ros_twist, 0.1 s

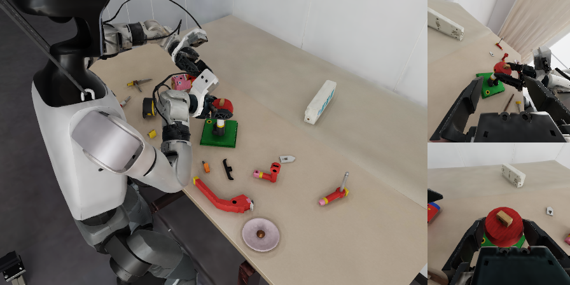R 345 21 93, 88 -2 -48, -3 -100 0, 62. L 345 112 147, 19 -94 -30, -79 -32 52, 72. Camera -66 -547 624, 40 61 -69, 83 -56 0

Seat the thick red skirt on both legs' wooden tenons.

right_twist: {linear: {x: 0.000, y: 0.000, z: 0.000}, angular: {x: 0.02, y: 0.01, z: -0.07}}
right_gripper: {position: 0.049}
left_twist: {linear: {x: 0.000, y: 0.000, z: 0.000}, angular: {x: 0.00, y: 0.00, z: 0.00}}
left_gripper: {position: 0.072}
